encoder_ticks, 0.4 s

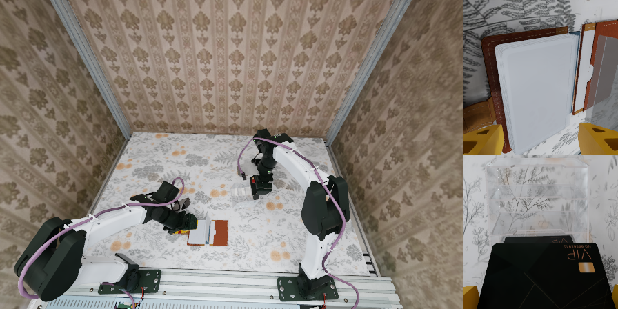R joints 18 109 97 -71 -9 -75, 350 -140 130, 4 19 -98, 99 13 6, 84. L joints -30 75 35 -33 30 -32, 176 123 46, -1 -56 -83, 1 -83 56, 48. Camera -116 -40 837, 65 1 -76, 3 -100 1
2253,3290,3155,1235,1949,1190,84,1704,2904,2447,1671,2388,1685,48

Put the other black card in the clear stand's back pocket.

2244,3323,3179,1191,1965,1186,83,1706,2904,2450,1672,2393,1687,48
